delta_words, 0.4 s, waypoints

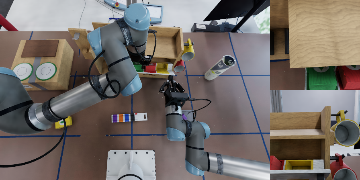R 208 635 300, 6 16 99, 100 1 -6, 13. L 15 576 344, 2 100 7, 100 -1 -9, 62. Camera 811, 2 94 34, 100 -2 0

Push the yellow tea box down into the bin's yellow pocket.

R right 1 down 2 near 1 tipaway 0 close 13 L left 124 down 4 near 72 tipaway 8 cw 15 tipright 7 open 5
